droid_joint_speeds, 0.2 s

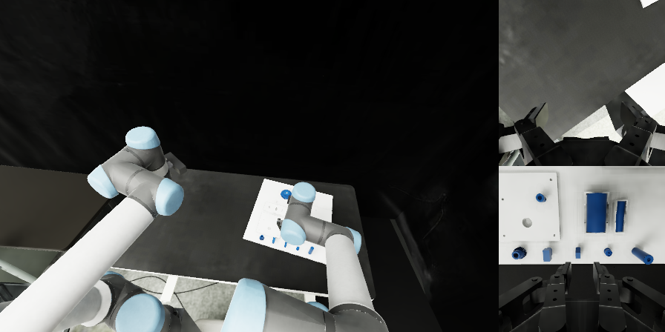R joints -199 -107 140 -123 -90 -4, 327 -222 107, -1 0 -100, -27 -96 0, 27. L joints -204 -117 115 -90 -89 18, 336 247 307, 3 0 -100, -68 -74 -2, 85. Camera -127 -43 964, 70 1 -71, 3 -100 3

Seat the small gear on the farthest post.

[0.85, 0.50, -0.20, -0.31, 0.01, 0.85, 0.68, 0.00, 0.00, 0.00, 0.00, 0.00, 0.00, 0.00]
